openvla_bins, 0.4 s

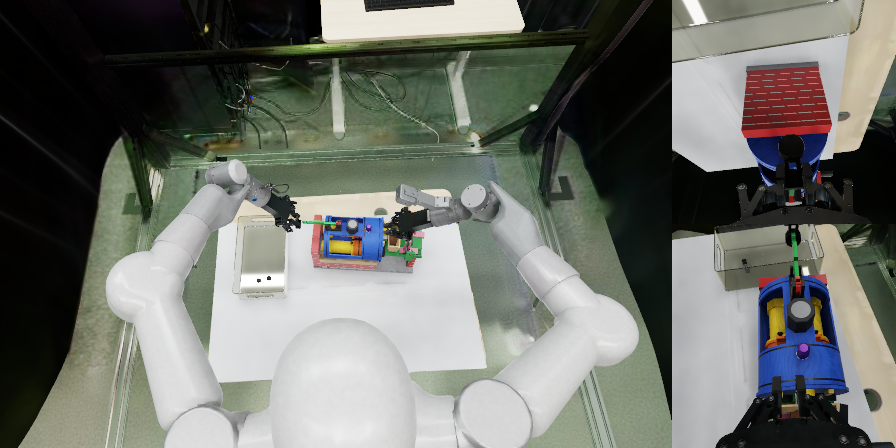R 144 13 1096, -75 24 62, 7 -90 43, 13. L -117 -15 1135, 53 40 75, 8 -90 42, 16. Camera 1229, -2 -43 -90

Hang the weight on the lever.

128 128 128 128 128 128 45 133 129 127 128 128 128 0
